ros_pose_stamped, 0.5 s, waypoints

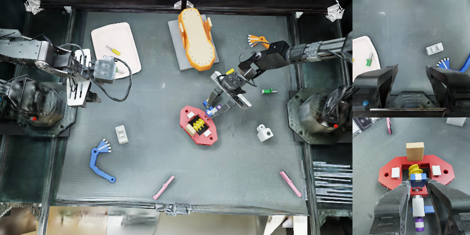R -16 -90 88, -59 64 -49, 75 67 -2, 21. L 3 241 199, 0 -32 -95, -100 1 0, 45. Camera -284 22 937, 28 0 -96, 2 -100 1
right_pose: {position: {x: -0.0162, y: -0.0897, z: 0.0876}, orientation: {x: -0.358, y: -0.786, z: -0.198, w: 0.463}}
right_gripper: {position: 0.0210}
left_pose: {position: {x: 0.0025, y: 0.2409, z: 0.1994}, orientation: {x: 0.695, y: -0.701, z: 0.114, w: 0.114}}
left_gripper: {position: 0.0449}

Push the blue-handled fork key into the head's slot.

right_pose: {position: {x: -0.0165, y: -0.0904, z: 0.0769}, orientation: {x: -0.357, y: -0.786, z: -0.198, w: 0.463}}
right_gripper: {position: 0.0000}
left_pose: {position: {x: 0.0026, y: 0.2409, z: 0.1995}, orientation: {x: 0.695, y: -0.701, z: 0.115, w: 0.114}}
left_gripper: {position: 0.0451}
